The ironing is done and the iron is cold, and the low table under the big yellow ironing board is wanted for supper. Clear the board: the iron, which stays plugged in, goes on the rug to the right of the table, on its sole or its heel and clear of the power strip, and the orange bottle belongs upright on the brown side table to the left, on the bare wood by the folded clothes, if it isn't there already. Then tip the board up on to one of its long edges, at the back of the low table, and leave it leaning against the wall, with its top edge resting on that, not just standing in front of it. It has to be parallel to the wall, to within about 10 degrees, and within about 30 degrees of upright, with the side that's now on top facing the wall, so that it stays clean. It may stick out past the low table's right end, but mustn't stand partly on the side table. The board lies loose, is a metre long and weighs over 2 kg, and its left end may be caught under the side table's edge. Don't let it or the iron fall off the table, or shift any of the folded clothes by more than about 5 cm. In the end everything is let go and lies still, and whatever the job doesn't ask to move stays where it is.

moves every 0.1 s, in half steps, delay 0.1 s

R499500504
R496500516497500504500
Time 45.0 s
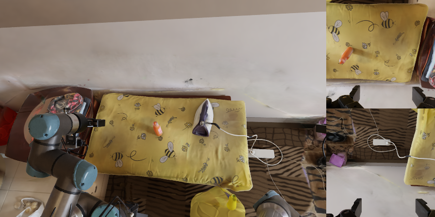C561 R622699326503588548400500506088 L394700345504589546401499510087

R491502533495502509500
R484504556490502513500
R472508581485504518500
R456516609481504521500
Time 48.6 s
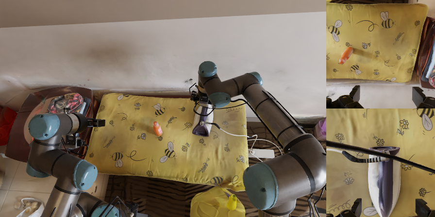C561 R518761388500600500403500526088 L394700345504589546401499510087

R501538496
R501542496498502500500
R501544496
R501548496
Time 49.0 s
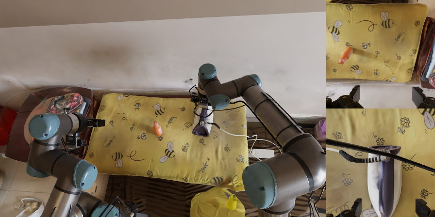C561 R518765388500600500403500526088 L394700345504589546401499510087

R501544496
R500546498
R498546498
R498548498
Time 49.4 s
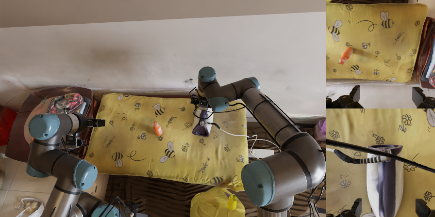C561 R518770388500600500404500527088 L394700345504589546401499510087

R498544498
R501546496
R501546496
R501548496
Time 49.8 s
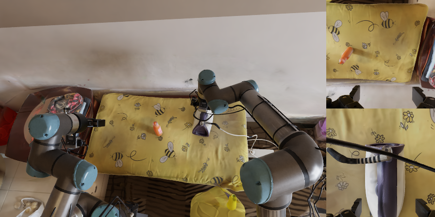C561 R518776388500600500404500527088 L394700345504589546401499510087

R500544498
R500534498500502500460
R500522498500502500460
R500514498500502500460
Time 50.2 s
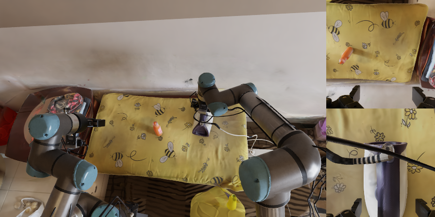C561 R518781388500600500404500527088 L394700345504589546401499510087

R500508498
R500504498500500500460
R500502498500500500460
R500502498500500500460
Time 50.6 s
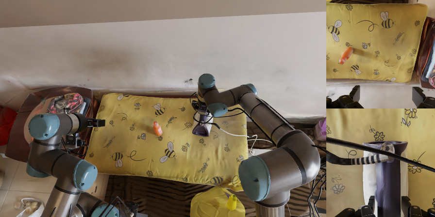C561 R518782388500600500404500527048 L394700345504589546401499510087

R500500498500500500460
R500498500500500500460
R500498500500500500467
R500498500500500500467
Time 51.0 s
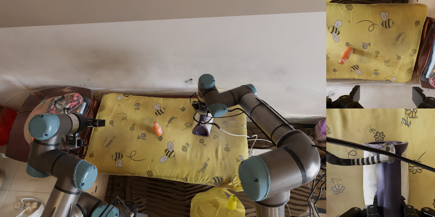C561 R518782388500600500404500527034 L394700345504589546401499510087

R500498500500500500467
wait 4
R498486498
R498474498
R499464496
R499454496
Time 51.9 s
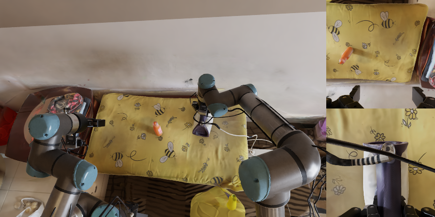C561 R518781387500600500404500527034 L394700345504589546401499510087

R499462496
R499460496
R499460496
R499456496
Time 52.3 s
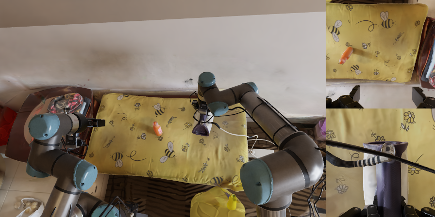C561 R518777387500600500404500527034 L394700345504589546401499510087

R499452496
R499460496
R498472498
R500482500
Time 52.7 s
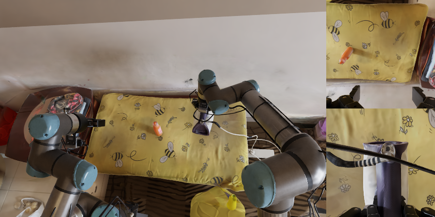C561 R518772386500600500404500527034 L394700345504589546401499510087

R500490502
R500494502
R500496502
R500496502
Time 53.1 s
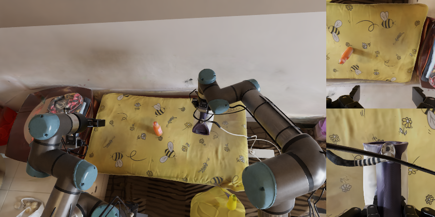C561 R518770386500600500404500527034 L394700345504589546401499510087

hold
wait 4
R504500501
R516500502500496500490
R532498503500492500490
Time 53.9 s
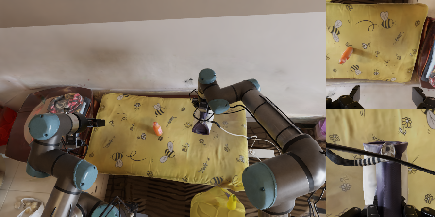C561 R518770386500600500404500527034 L394700345504589546401499510087

R556496504498488500490
R580494504498484500490
R604492505498478500490
R625490502498474500490
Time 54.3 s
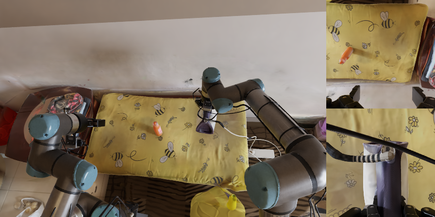C561 R523769387500600500403500523034 L394700345504589546401499510087

R646488499498468498490
R663488493498464498490
R676488485498462498490
R689488477498458498490
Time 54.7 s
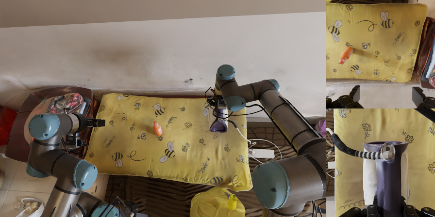C561 R540767387500600500401500511034 L394700345504589546401499510087

R697490466498456500490
R702490457496454499490
R704492445496452499490
R704494435496450499490
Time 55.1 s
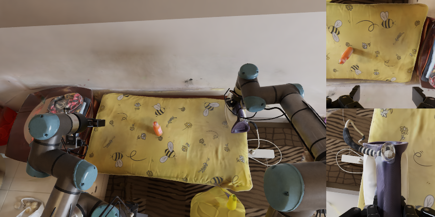C561 R563766384501600499400501492034 L394700345504589546401499510087

R701496424496448499490
R694498415496448499490
R687500406496448499490
R678504399496448501490
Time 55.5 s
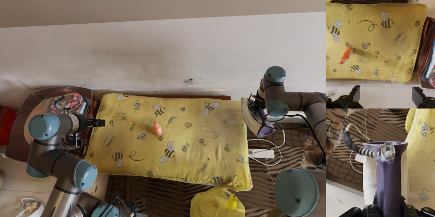C561 R588765376501600498404501471034 L394700345504589546401499510087

R667506393496448501490
R653508391496450501490
R639510389496452501490
R627512389496454501490
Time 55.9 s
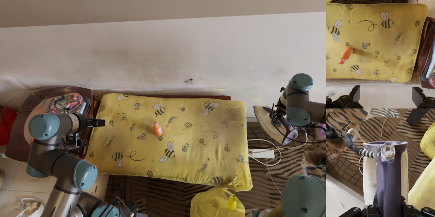C561 R608765364502600497413500451034 L394700345504589546401499510087

R613514391496456501490
R600514395496460501490
R585516401496462501490
R574514410498466502490
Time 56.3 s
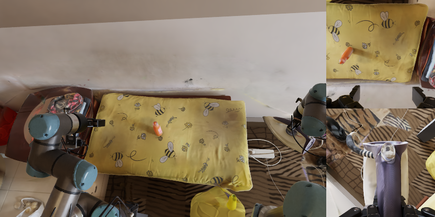C561 R623766351502600496423499436034 L394700345504589546401499510087

R560514420497470504490
R548514432498476502490
R536512447498480502490
R524510461498486502490
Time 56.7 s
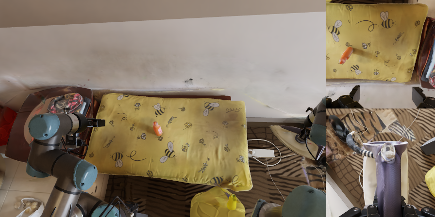C561 R631767341502600496432498427034 L394700345504589546401499510087

R516508474498492502490
R508506485
R503504490
R501504494
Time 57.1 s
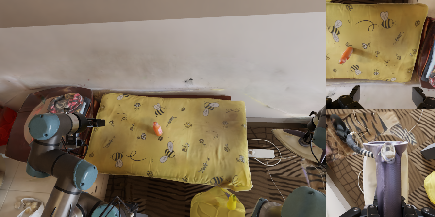C561 R633768338501600495435497424034 L394700345504589546401499510087

R499504494
R499504496
hold
hold
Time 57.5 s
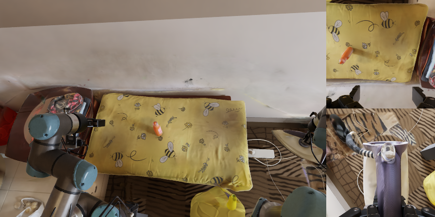C561 R633768337501600495436497424034 L394700345504589546401499510087

hold
R502504502
R507518509
R512538516
R520566527
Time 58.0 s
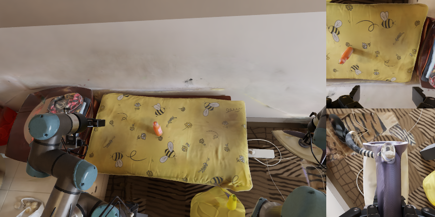C561 R633769337501600494436496424034 L394700345504589546401499510087

R527596534
R530626541
R534654543
R533680539
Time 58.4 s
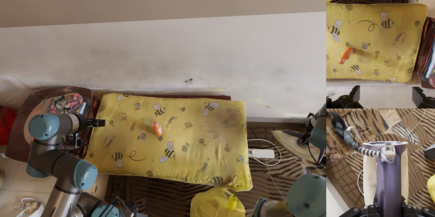C561 R636779341501600494436496424034 L394700345504589546401499510087

R530704533
R523724524
R515740510
R505750493
